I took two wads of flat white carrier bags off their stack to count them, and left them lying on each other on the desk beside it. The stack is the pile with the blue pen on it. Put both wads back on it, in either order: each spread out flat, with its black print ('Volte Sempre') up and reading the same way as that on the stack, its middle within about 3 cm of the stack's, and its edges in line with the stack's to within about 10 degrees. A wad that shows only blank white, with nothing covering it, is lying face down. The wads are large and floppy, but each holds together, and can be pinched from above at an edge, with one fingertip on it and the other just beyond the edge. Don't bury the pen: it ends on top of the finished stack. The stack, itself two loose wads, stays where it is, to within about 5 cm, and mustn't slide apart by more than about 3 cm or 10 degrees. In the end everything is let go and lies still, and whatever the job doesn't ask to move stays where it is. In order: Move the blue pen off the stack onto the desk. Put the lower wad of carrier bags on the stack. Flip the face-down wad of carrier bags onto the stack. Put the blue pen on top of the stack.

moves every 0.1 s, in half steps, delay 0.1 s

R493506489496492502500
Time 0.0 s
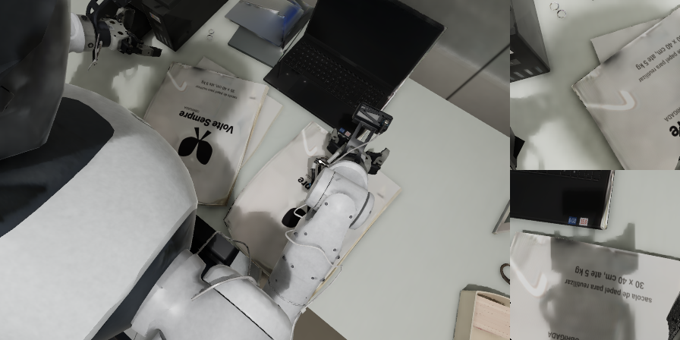C572 R565669320541558570586499450121e502662213 L435663392565557549561499421120e366651291

R488510477492486505500
R484516459486478505500
R477522450482470506500
R476528436478464504500
R473530430477460506500
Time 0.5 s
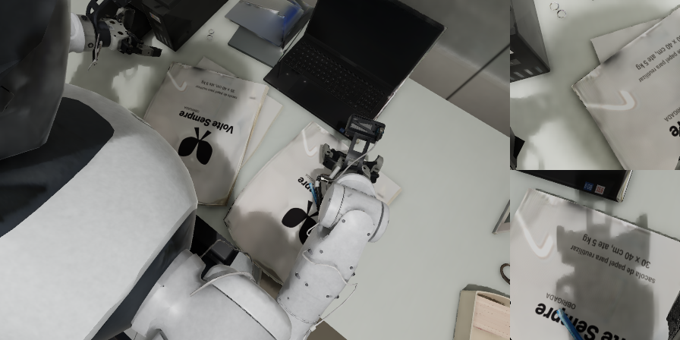C572 R559673312523567570595500470121e507658205 L435663392565557549561499421120e366651291

R473530426474460505500
R475532426474458501500e561440428
R473532428476458498500e567428425
R473534426474460497500
R474528440478468498500
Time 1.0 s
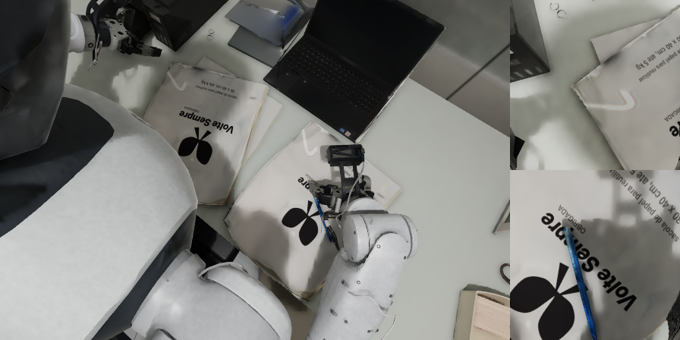C572 R550680294495582558600499509121e519646190 L435663392565557549561499421120e366651291

R481524452482472498500e547438463
R487516467488480497500e547438467
R491514473490488497500
R493508487494494501500
R496502496e510488495
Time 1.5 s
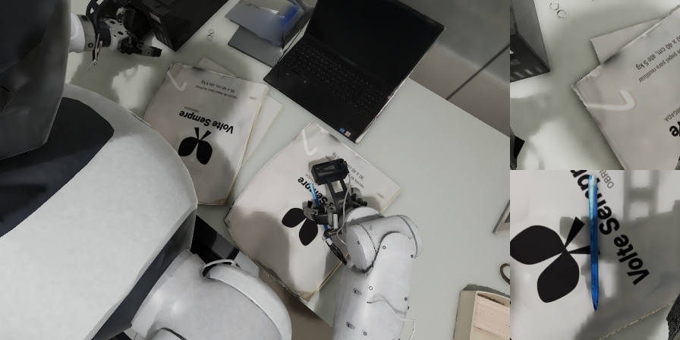C572 R546685285487588546596500527121e528635183 L435663392565557549561499421120e366651291

Re506490495
hold
hold
hold
R500504496492500497460
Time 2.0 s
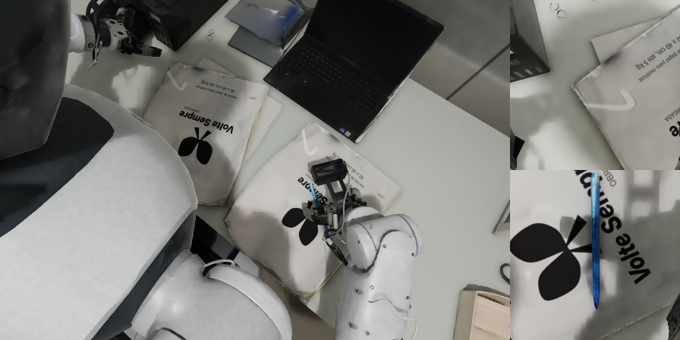C572 R546685285487588545596500528121e530634183 L435663392565557549561499421120e366651291

R500506496483500496460
R500508498475498492460e571456529
R502512498467498489460e583456546
R505524491460496486460
R504532500460498486475
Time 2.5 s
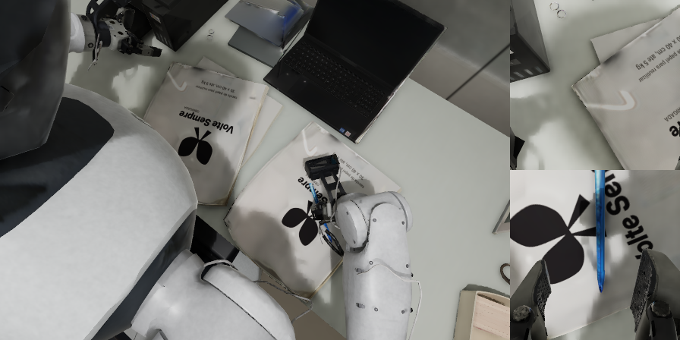C572 R545688283491596527596501527063e540628188 L435663392565557549561499421120e366651291

R501542508469498489490
R506546503477496490500
R508550501485500493500
R504552502494500497500e512498525
R498538502e513488515
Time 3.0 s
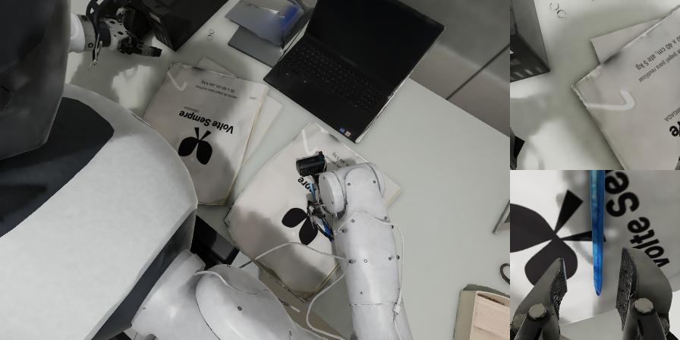C572 R546700282500600501596500528038e549629204 L435663392565557549561499421120e366651291

R504522498
R506512501
R502512500
R500512502e511488507
R498512500e513484509
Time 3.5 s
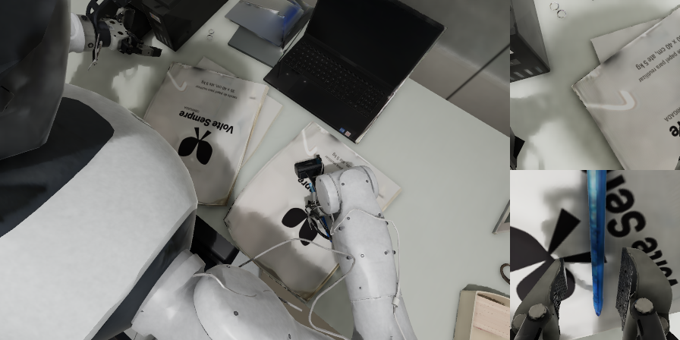C572 R545707282500600501596500528038e551628205 L435663392565557549561499421120e366651291

R506504499
R506500501
R506500501
R504500500
hold
hold
R502502500
R502504500
R502504500
R502504500
R502504500
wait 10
R502506500
R502508500
R502508500
R502508500
R502508500
R502508500
R502508500
R502508500
R502508500
R502508500
R502508500
R502508500
R502508500
R502508500
R502508500
R502506500500500500462
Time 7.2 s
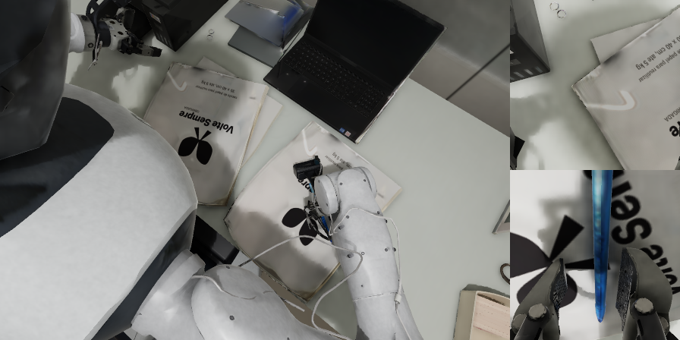C572 R545708282500600501596500528038e552626206 L435663392565557549561499421120e366651291

R502504500500500500462
R502500496498500498472
R498498496498500500492
R498500498500500500492e508486503
R498500500500500500492e508486503
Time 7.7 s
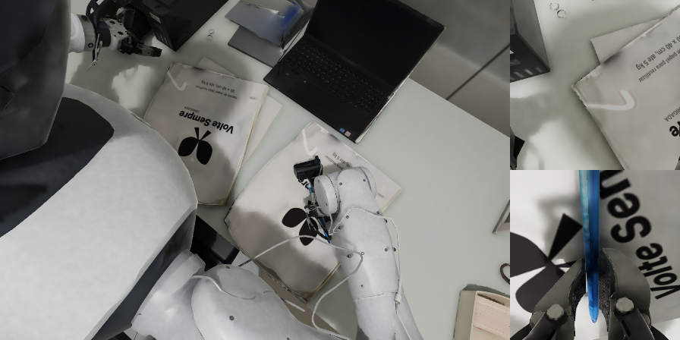C572 R546708282500600500596500528009e552626206 L435663392565557549561499421120e366651291

hold
hold
hold
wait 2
R498480500
R498462500
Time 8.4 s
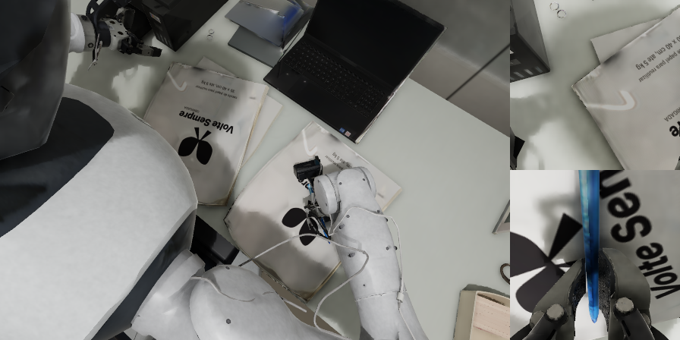C572 R545707282500600500596500528009e553624206 L435663392565557549561499421120e366651291

R506452503
R508452501502502500492
R527456489502510500492e512456483
R546458477502516498492e511446473
R569464461500524496492
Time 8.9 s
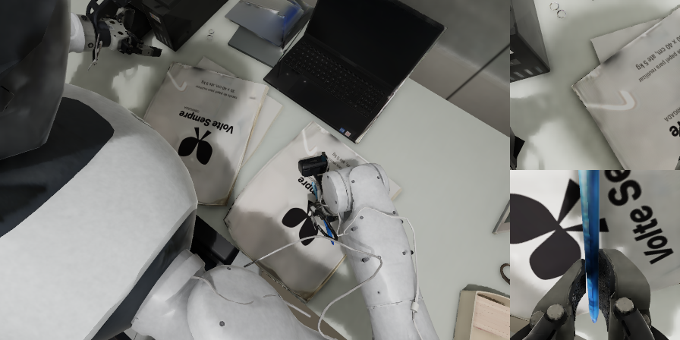C572 R546698281498600500597502525009e555619204 L435663392565557549561499421120e366651291

R578470452500532498492
R589482447500536498492
R591494445502534498492
R592500439500536498492
R594500435498538498492
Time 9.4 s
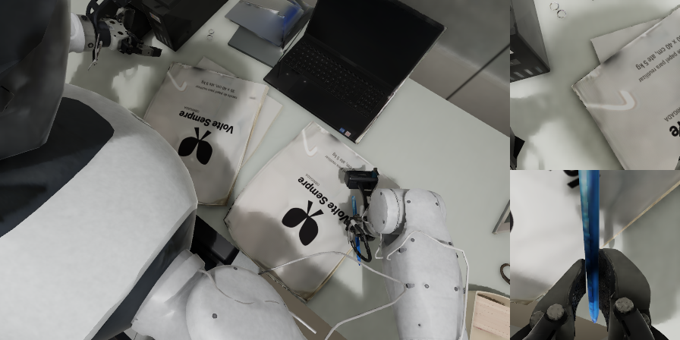C572 R567692267499600501600501496009e554606194 L435663392565557549561499421120e366651291

R581498446500532498492
R566498455500526498492
R553508465500522498492
R547518469500518500492
R543546470498518500492
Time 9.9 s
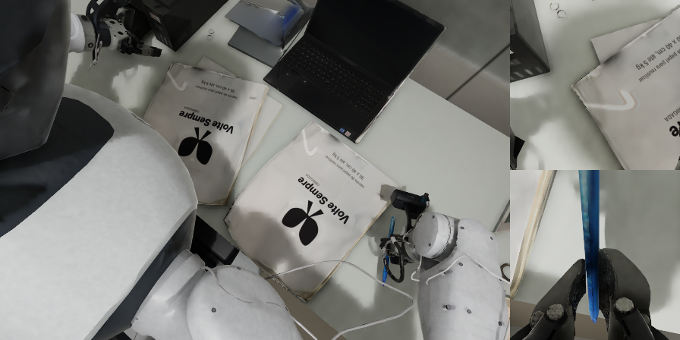C572 R585693256500600501596500471009e553601190 L435663392565557549561499421120e366651291

R543570468498518500492
R526576477498512500492
R513570485498506500492
R501550494
R500532496
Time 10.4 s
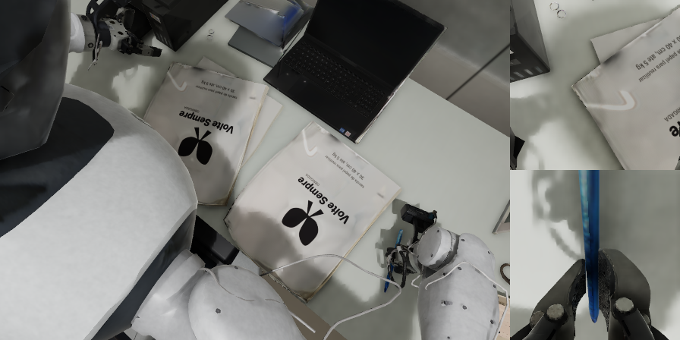C572 R592707251500600501592500461009e554607194 L435663392565557549561499421120e366651291

R500520500
R498516500
R500508498
hold
hold
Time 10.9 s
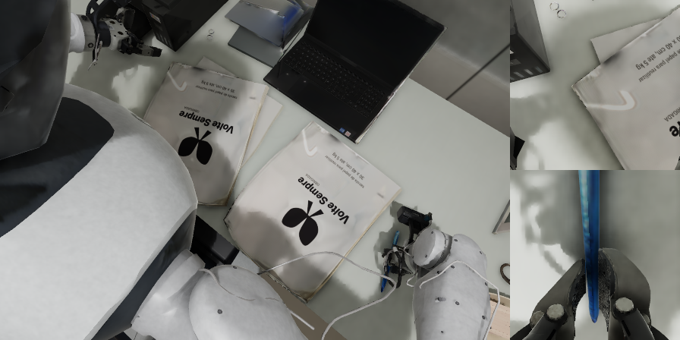C572 R592712251500600500592500461009e554610195 L435663392565557549561499421120e366651291

hold
R500502498500500500540
R500500498500500500540
R500500500500500500530
R500500500500500500511
hold
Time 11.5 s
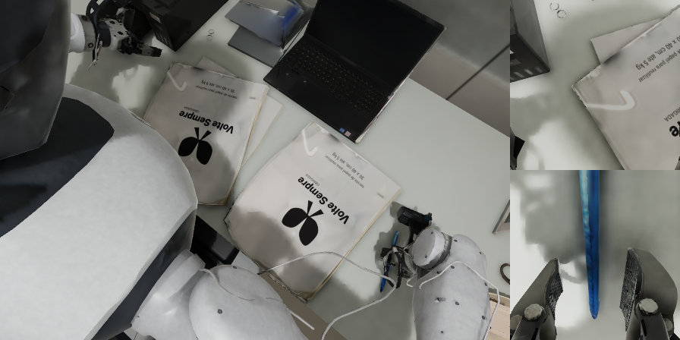C572 R592713251500600500592500461046e554609195 L435663392565557549561499421120e366651291

hold
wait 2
R500480500
R500460500
R504442504
R505436506
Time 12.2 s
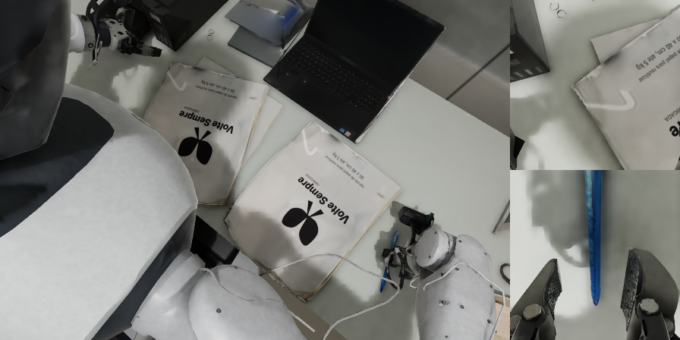C572 R592708250499600499592501461047e553607193 L435663392565557549561499421120e366651291

R495442515506500495500
R484452522507500491500
R458456540513498487500
R439458558516496482500
R414466569518494482500
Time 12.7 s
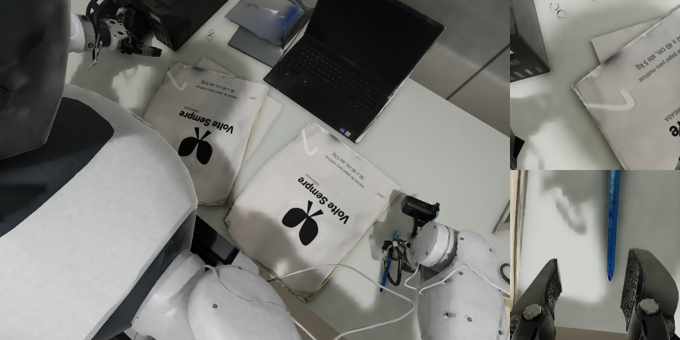C572 R587695256508599507592496461047e552599189 L435663392565557549561499421120e366651291

R403472576518494480500
R395482579515492487500
R392488583511492491500
R392496585506494499500
R388500587505494508500
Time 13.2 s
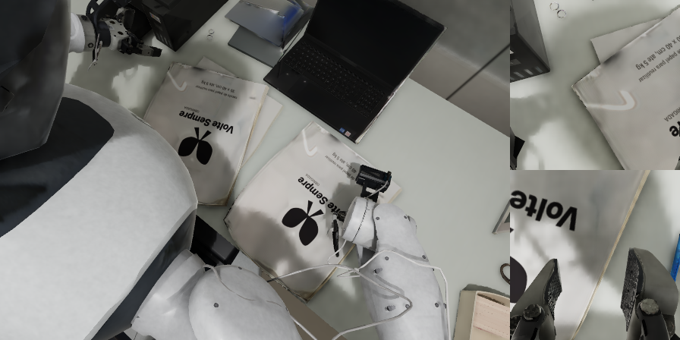C572 R566689273522596519592486462047e552600189 L435663392565557549561499421120e366651291

R394498591507494509500
R394496591507494513500
R396496589507496513500e498588581
R398496588507496513500e492582587
R394500587506498516500
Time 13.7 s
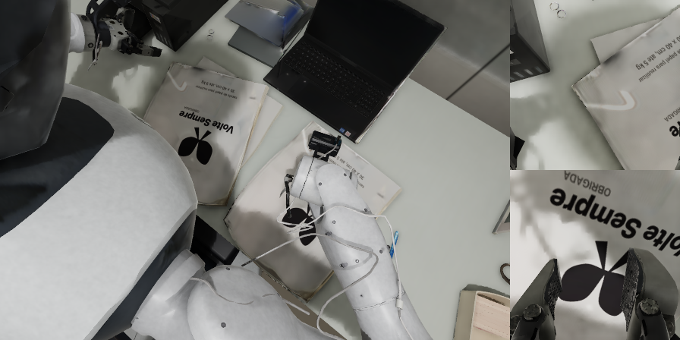C572 R537690297512597523594497466047e554622209 L435663392565557549561499421120e366651291

R398498588505496512500
R398504588503496510500
R398512586499496510500
R403520580497496510500
R409524577495496511500
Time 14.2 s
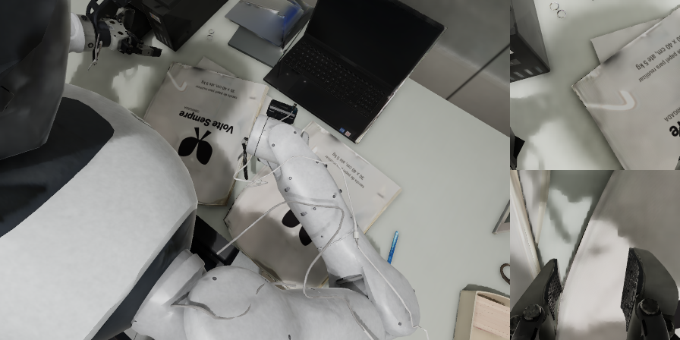C572 R510692318501597525594507468047e549636234 L435663392565557549561499421120e366651291

R428524561495496509500e470506587
R443518550495498507500e477498573
R467512533
R476506522
R491502511
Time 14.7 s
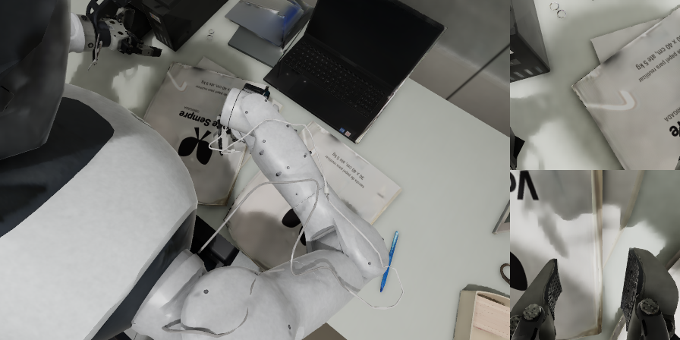C572 R495697330494598520594512469047e542639252 L435663392565557549561499421120e366651291

R499498506
hold
hold
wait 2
R500506502492498503500
R498512502484498504500
